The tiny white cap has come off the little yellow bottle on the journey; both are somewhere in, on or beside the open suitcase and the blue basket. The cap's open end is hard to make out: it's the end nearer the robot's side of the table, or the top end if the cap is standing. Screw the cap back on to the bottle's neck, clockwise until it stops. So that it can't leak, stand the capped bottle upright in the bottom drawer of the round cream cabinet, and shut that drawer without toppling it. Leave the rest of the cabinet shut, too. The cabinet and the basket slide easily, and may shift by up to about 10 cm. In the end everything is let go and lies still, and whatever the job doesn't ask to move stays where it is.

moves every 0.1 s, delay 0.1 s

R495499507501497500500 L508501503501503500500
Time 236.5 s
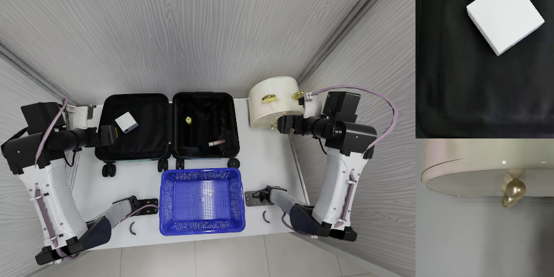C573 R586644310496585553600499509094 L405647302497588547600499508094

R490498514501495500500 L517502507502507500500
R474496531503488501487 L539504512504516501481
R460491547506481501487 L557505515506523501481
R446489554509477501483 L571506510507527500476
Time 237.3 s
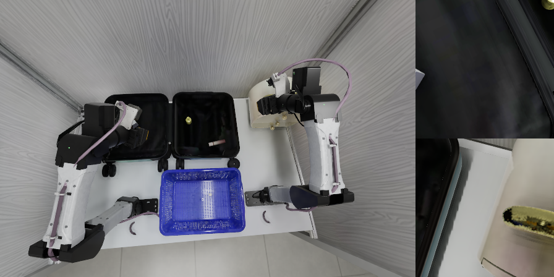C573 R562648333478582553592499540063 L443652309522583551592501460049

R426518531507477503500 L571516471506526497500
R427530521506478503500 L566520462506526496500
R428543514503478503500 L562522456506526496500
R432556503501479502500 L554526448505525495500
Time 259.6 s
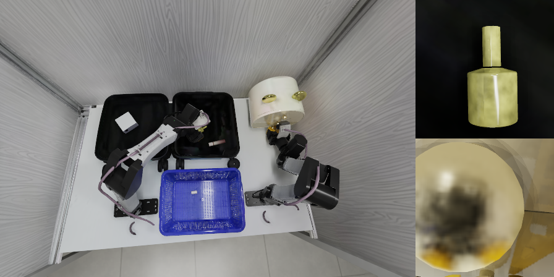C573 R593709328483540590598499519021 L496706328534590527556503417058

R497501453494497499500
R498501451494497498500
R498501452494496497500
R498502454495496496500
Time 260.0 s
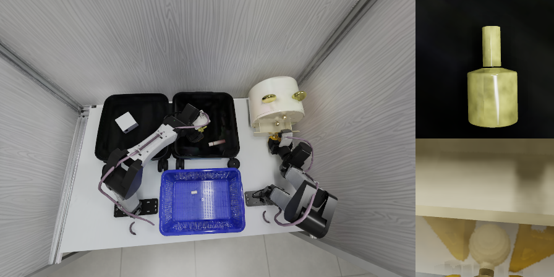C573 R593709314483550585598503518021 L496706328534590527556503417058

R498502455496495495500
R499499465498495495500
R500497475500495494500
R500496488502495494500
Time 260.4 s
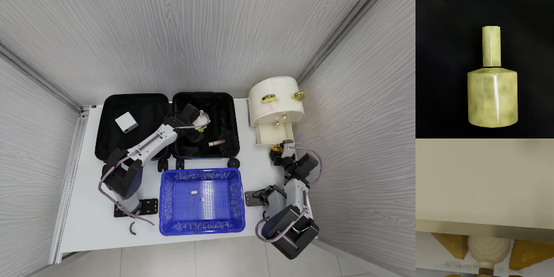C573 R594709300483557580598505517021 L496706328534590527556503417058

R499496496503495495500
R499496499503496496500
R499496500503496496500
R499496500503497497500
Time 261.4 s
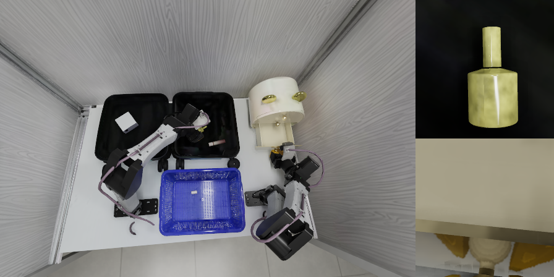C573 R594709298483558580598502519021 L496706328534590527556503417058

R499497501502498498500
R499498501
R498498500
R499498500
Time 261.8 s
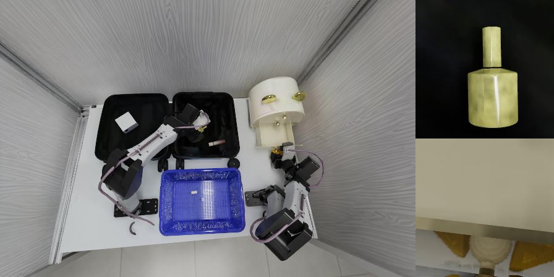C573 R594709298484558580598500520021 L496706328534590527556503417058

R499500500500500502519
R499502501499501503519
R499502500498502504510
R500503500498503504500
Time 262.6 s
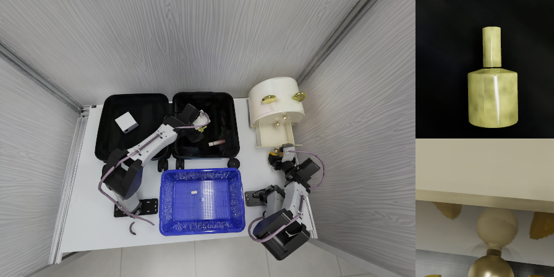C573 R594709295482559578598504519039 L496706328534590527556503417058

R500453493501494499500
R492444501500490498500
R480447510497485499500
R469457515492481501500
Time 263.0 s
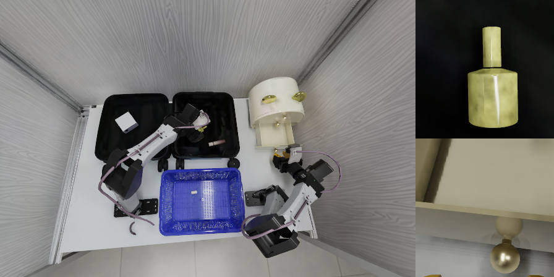C573 R592694292477561576597506525039 L496706328534590527556503417058

R459474516486479502500
R455489515481479502500
R451498510479481499500
R450499508479482496500
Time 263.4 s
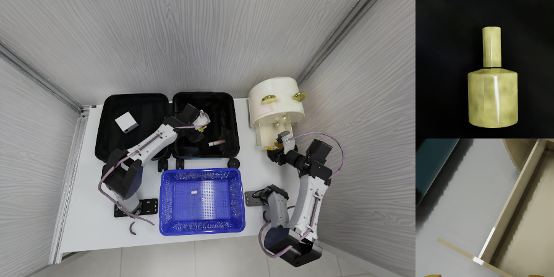C573 R576683297454567558583509555039 L496706328534590527556503417058

R447500503479483493500
R446499501481483490500
R444501495483484487500
R443502491486484485500
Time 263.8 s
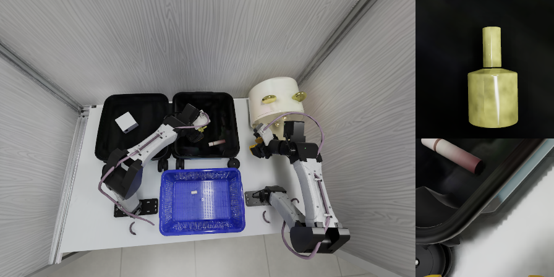C573 R555681297445579528563516576039 L496706328534590527556503417058

R441503484489485484500
R440503480491485482500
R441504471494485481500
R441504467498485481500
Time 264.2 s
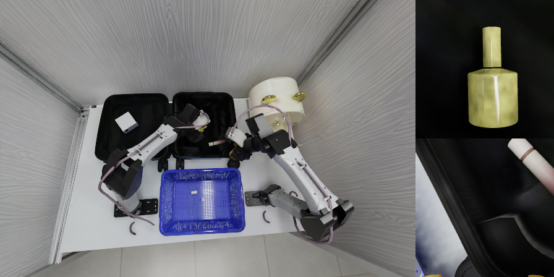C573 R532680289452588504539517590039 L496706328534590527556503417058

R443505457501485481500
R444506452504485482500
R449510444507485483500
R453513441509486485500
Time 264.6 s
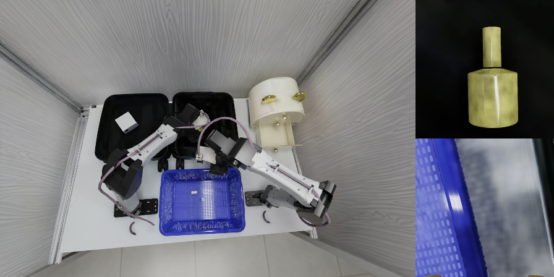C573 R511680271467594493512512599039 L496706328534590527556503417058

R464526445510489487500
R471538450511492489500
R480551466510496490500
R490562478508499489500
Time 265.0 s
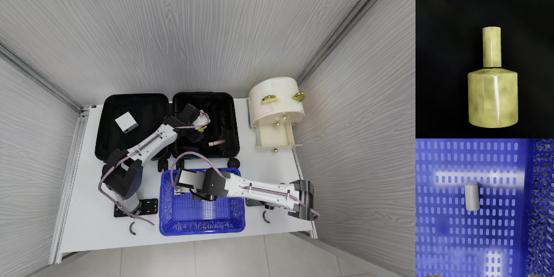C573 R497686249476597494490504599039 L496706328534590527556503417058

R500558493506503487500
R504548500505505487500
R504530503504505492500
R505520503504505494500
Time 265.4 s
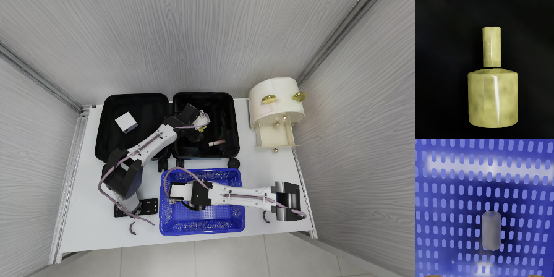C573 R494700244484599496487502599039 L496706328534590527556503417058

R507515502503504495500
R506514502503504495500
R506514502503504495500
R506514502503504495500
R506514502503504495500
R506514502503503495500
R506514502503503495500
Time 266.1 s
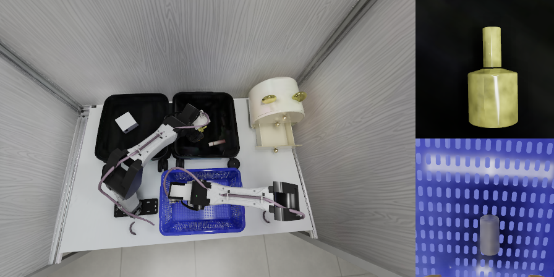C573 R494701245484599497488501599039 L496706328534590527556503417058

R505512501503503495500
R504510501503503496500
R504509501502502496500
R504509501502502497500
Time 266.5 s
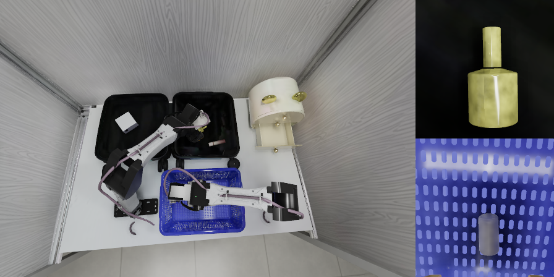C573 R494702245486599498489501599039 L496706328534590527556503417058

R504509501502502497500
R504509502502502497500
R504509501502502497500
R504509501502502497500
R504509501502502497500
R504508502502502497500
R504508501502502497500
R504507501502502497500
R504507501501502497500
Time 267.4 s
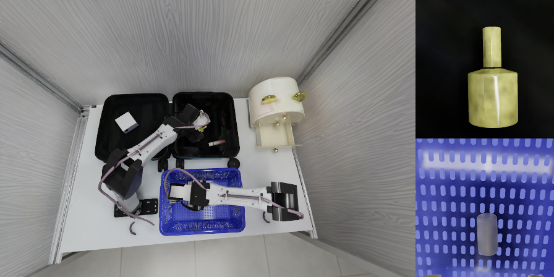C573 R494702245486599499489500599039 L496706328534590527556503417058

R504507501501502497500
R504507501501501497500
R504507501501501497500
R499511500 L505505503500500498500
R495515500500500498500 L511510505500500496500
R493522500500499497500 L515515505499500495500
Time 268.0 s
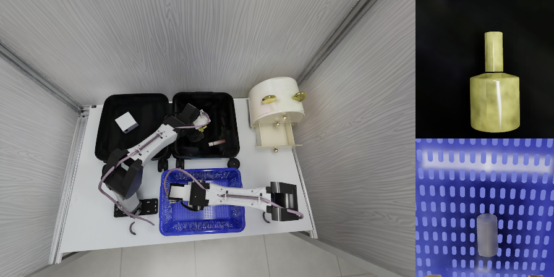C573 R494703245486599499490500599039 L497706330535589528556504417058

R494525500501499496500 L517518503498500495500
R497526500501499494500 L516517500497500495500
R499524500501499494500 L515514498496500495500
R499519500501499496500 L513511496496500495500
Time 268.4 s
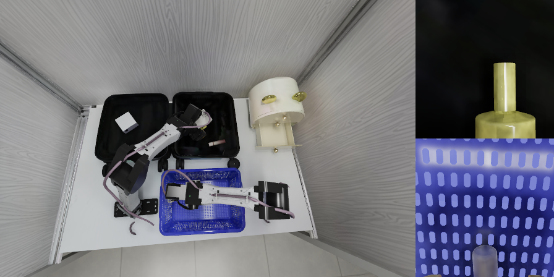C573 R492710245490599498490501599039 L500711333538588529557503418058

R500515500501499496500 L510510496497501497500
R502513500501499496500 L507509495497501498500
R504513500501499495500 L504510494496501500500
R504512500500499496500 L503510493496501500500
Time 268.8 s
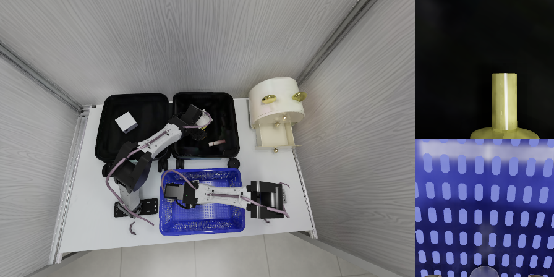C573 R492714245493600498490501599039 L501715333539588528558501418058

R504512500500499496500 L503510494496501500500
R504512500500499495500 L502510493496501500500
R504511500500500496500 L503510493496501500500
R504510500500500496500 L503510492496501500500
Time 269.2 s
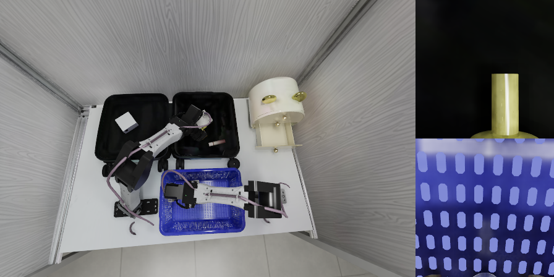C573 R492715245495600498489501599039 L501716333538588527558500418058

R504510500500500496500 L503509492496501500500
R504510500501500496494 L503510492496501500494
R504510500501500496494 L503510492496501500494
R504510500500500496488 L503510491496501500488
R504510499500500496488 L502510491496501501488
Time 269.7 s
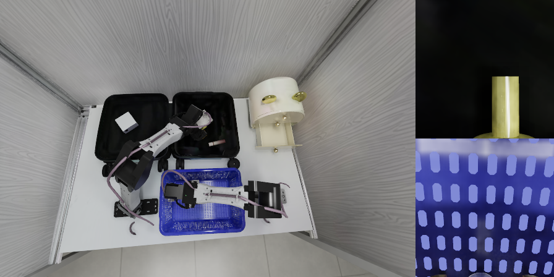C573 R492716245495600499489500599031 L501716333538588527558500418051

R504510499500500496488 L502510491496501501488
R504510499499500496488 L502509491496501500488
R504510499499500496489 L502510491496501501488
R504510499499500496492 L502510491496501501488
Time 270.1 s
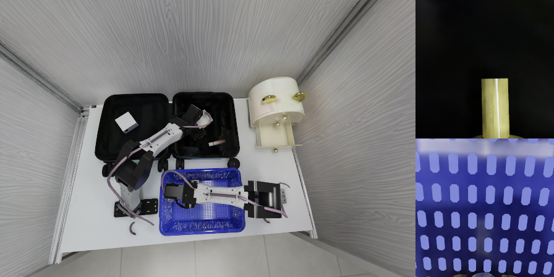C573 R492716245495600499489500599014 L501716333538588527558500418032

R504510499499500496492 L502510491496501501488
R504510499499500496495 L501509491496501501494
R504510499499500496504 L501510491496501501494
R504510499499500496500 L500509492497501500494
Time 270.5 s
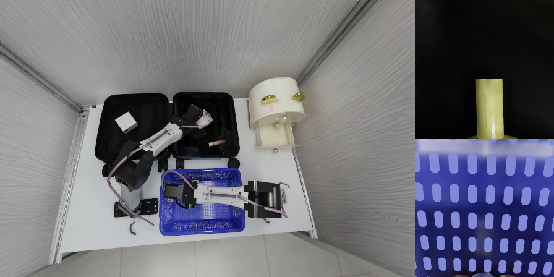C573 R492716245495600499489500599014 L501716333538588527558500418029

R504510499499500496500 L500509492497500500504
R504510499500500496500 L500510492496501501500
R504510499499500496500 L500510492496501501500
R504510499499500496500 L500509492496501500500
R504510499499500496500 L501509492497501500500
R504510499499500496500 L501509492497501500500
R504510499499500496500 L501510491496501501500
R504510499499500496500 L501510492496501501500
R504510499499500496500 L501509492497501500500
R504510499499500496500 L500509492497501500500
R504510499499500496500 L500510492497501500500
R504510499499500496500 L500510492496501501500
R504510499499500496500 L500510492496501501500
R504510499499500496500 L501509492497501500500
R504510499500500496500 L501509492497501500500
R504510499499500496500 L500510492497501500500
R504510499499500496500 L500510492497501500500
R504510499499500496500 L500510491496501501500
R504510499499500496500 L501510491496501501500
R504510499499500496500 L501509492497501500500
R504510499499500496500 L500509492497501500500
R504510498499500496500 L500510492496501501500
R504510499499500496500 L500510491496501501500
R504510499500500496500 L500509492497501500500
R503504499500500497500 L498502491497500501500
R503498499500500499500 L496495490
R505480500500500503500 L497480491501501499500
R507462501501501506500 L500464492504501495500
R514443504502503510500 L513452494510505486500
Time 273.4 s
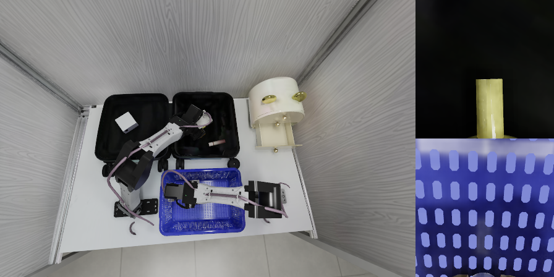C573 R493714245495600499489500599014 L501715332538589526558500418029

R519432507504505512500 L526443496515508477500
R525436514506510512500 L539442491518515467500
R528446522508515511500 L543447481517520463500
R524458533511523512500 L539448466516526464500
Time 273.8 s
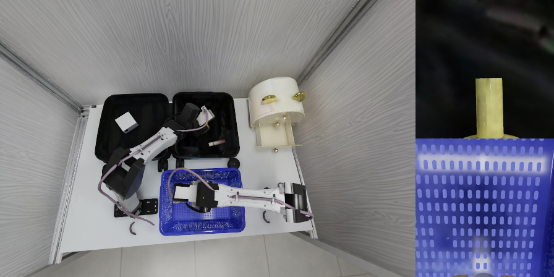C573 R499694246483598502493497600014 L509698336561568541552504415029

R521466542514529513500 L534445455517530466500
R514472551516535516500 L524451453514527473500
R508475558517540520500 L516458454511524480500
R510474562518543522500 L509474464505517489500
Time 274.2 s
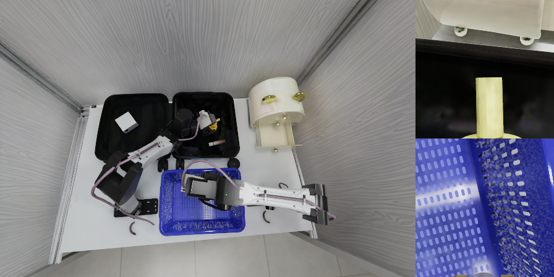C573 R502683257469593520520486597014 L519683329588533535534509406029

R515472562517545523500 L505483473502511494500
R520468561517546525500 L502487480501507496500
R524465560516546528500 L502487484501505497500
R531464557516546529500 L501486485501504497500
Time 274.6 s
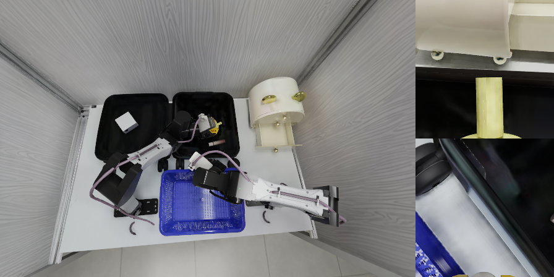C573 R503675275460577550562483577014 L521681325592528527526508404029

R536463554516546530500 L501486486501504497500
R542462550515546532500 L501486486501504498500
R547461546515546533500 L501486487502503498500
R553461541515545535500 L501486487502503498500
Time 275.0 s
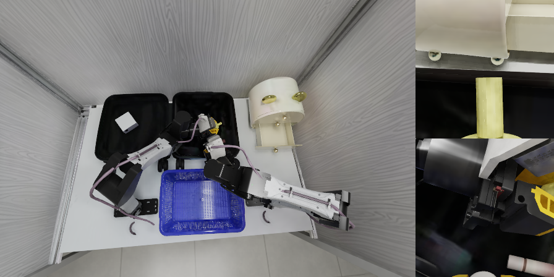C573 R510663291465555576591500542014 L521681325592528527525508404029

R556461536516544536500 L501486487502503497500
R554470533516541534500 L501486487502503497500
R550479530515539532500 L501487487502503498500
R541497531512534527500 L501487487501503498500
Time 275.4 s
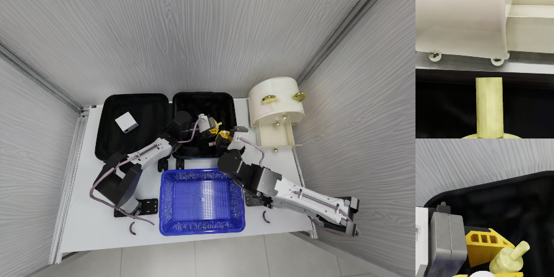C573 R522651303483530594594534506014 L521680325592527527525508404029

R534509531511529524500 L501487487501503498500
R522524531508523517500 L501487487501503498500
R513538529505517510500 L501487487502503498500
R504542521502512504500 L501487487501503498500
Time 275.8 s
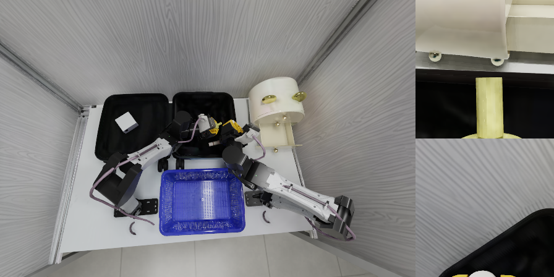C573 R529653314503516599579560488014 L521680325592527527525508404029

R499540513500508501500 L501487487501503498500
R498528506500506500500 L501487487502503498500
R499519502500505499500 L501487487501503498500
R503511500500505499500 L501487487501503498500
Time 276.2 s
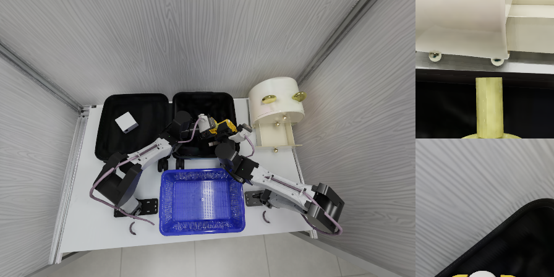C573 R527664319508515599576563484014 L521680325592527527525508404029

R505506500500504500500 L501487487501503498500
R505504499500504500500 L501487487502503498500
R505504499500503500500 L501487487502503498500
R505504499500503500500 L501489490501503498500
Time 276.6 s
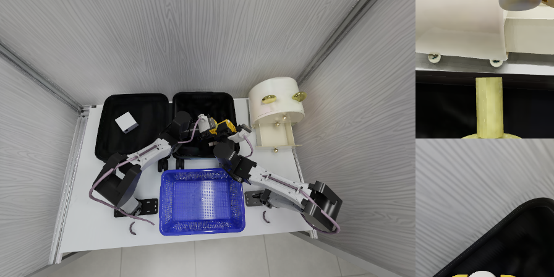C573 R527665319510515598576563483014 L521679324593527526525509404029

R504504499 L500493491
R504504499 L500494492
R504503499 L500495492
R504504499500503499500 L500495492
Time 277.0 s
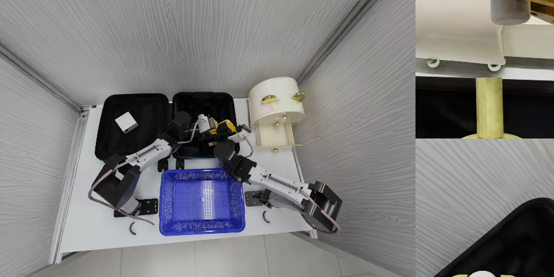C573 R528665319510515598576563483014 L521678323593526526524509403029

R504503499 L500495492
R504504499 L500495492
R504504499 L500495492
R504504499 L500494493
R504504499 L501495496
R504504499 L500497498
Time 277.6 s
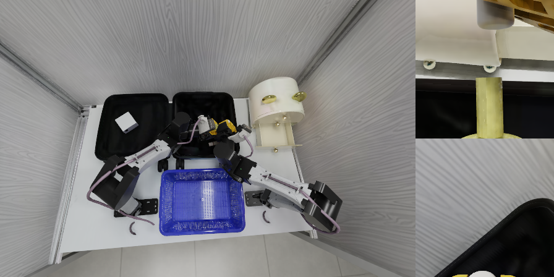C573 R528665319510515598576563483014 L521678322593526525523509403029

R503504499
R502503500
hold
hold
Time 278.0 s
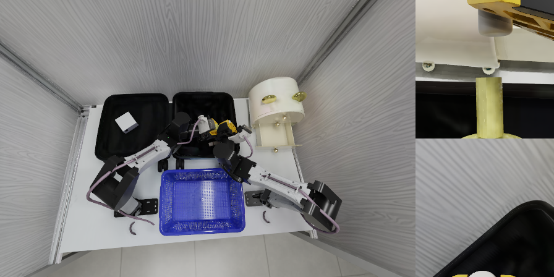C573 R529666319512515598576562481014 L521677322594525524523509403029

hold
R498501500499499499500 L502498497500501499500
R496502499499498499500 L504497496499502498500
R496502499499497498500 L505496495499503498500
R493503499498495498500 L505495496498502497500
R491504498497494497500 L505494497497501497500
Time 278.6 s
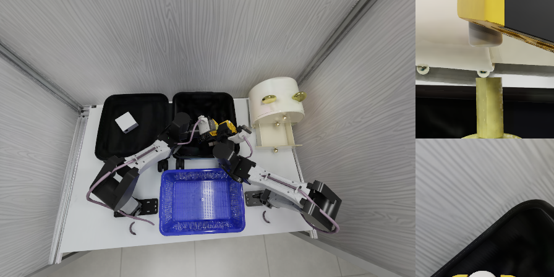C573 R528666319512515598576562481014 L522676320594524522521507403029

R489505498497493496500 L504494498495500496500
R489505498497492496500 L504493498493499496500
R489505498497492495500 L505492499493499495500
R489506498496492495500 L505491498494500495500
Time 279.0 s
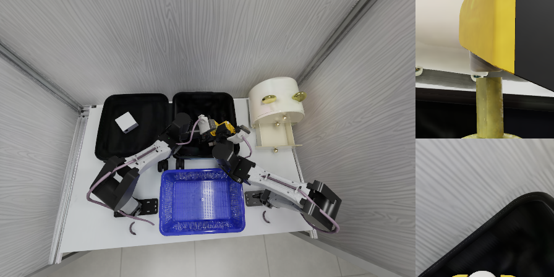C573 R527667318509517598578560483014 L522676320595523522522501402029

R490507498496492494500 L505491498495500495500
R491506499497493495500 L505491498495500496500
R492505499497493495500 L504491499495499495500
R492506499497493494500 L504490500495499495500
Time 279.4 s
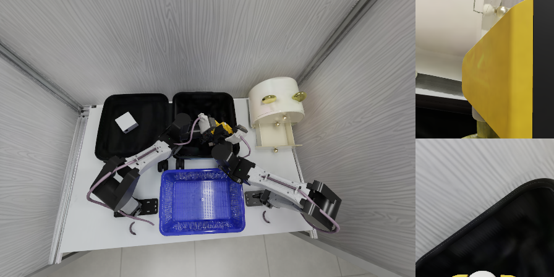C573 R524669318503519598580558486014 L523674320595520522523494403029

R490507498497492494500 L505489500495499495500
R489508497496492494500 L506486501496499495500
R488510497496491493500 L506484503496498494500
R500500500500500500500 L500500500500500500500
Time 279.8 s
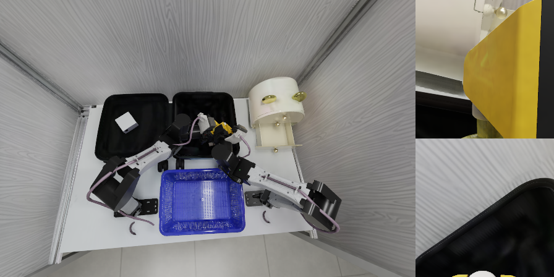C573 R524669318503519598581557486014 L523675320596520522524490403029

hold
hold
hold
R499501500500499499540
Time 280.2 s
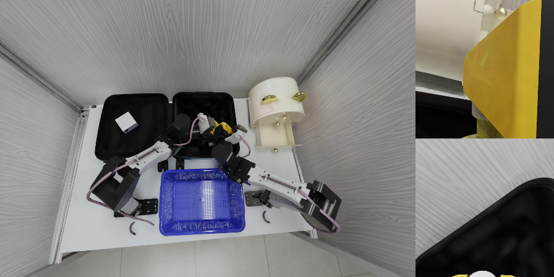C573 R524669318503519598581557486014 L523675319596519522524490403029

R499501500500499499540
R499501500500499499523
hold
hold
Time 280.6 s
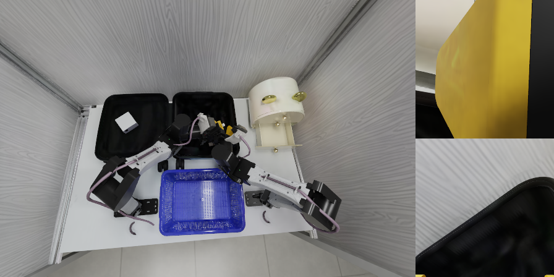C573 R524669318503519598581556486054 L523675319596520522524490403029

hold
hold
hold
R502495501
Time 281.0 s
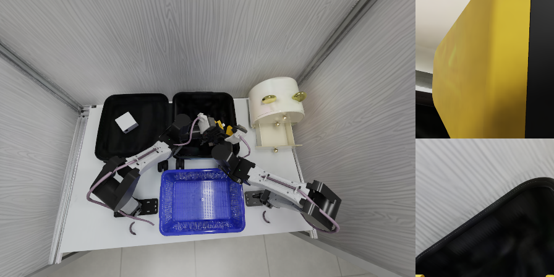C573 R524669318503519598581556487055 L523675319596520522524490403029

R505491503
R512481507498497497500
R518471510498495494500 L500498501
R516462514497489486500 L500498501
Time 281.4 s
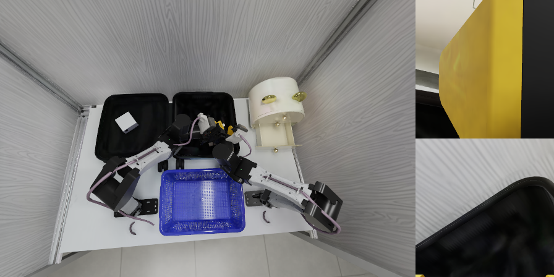C573 R526670318503523597585551486055 L523675319596520522524490403029

R511456515496482479500 L500498501
R507460513495475471500 L500498501
R504463509495469467500 L500498501
R502465505496464464500 L500498501
